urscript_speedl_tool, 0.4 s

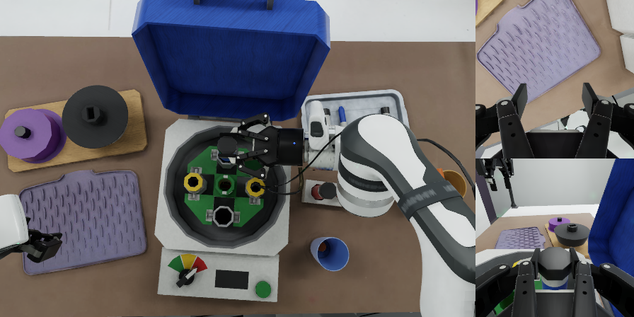R -15 627 126, -97 23 6, 7 1 100, 41. L -350 579 -44, 0 100 -1, 90 0 -44, 65. Camera 851, 2 99 16, 100 -2 0

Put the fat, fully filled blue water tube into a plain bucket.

speedl(in_tool([-0.024, 0.000, 0.008, 0.00, 0.00, 0.00]), a=5) # right
rq_move(253) # right
speedl(in_tool([0.000, 0.000, 0.000, 0.00, 0.00, 0.00]), a=5) # left
rq_move(66) # left
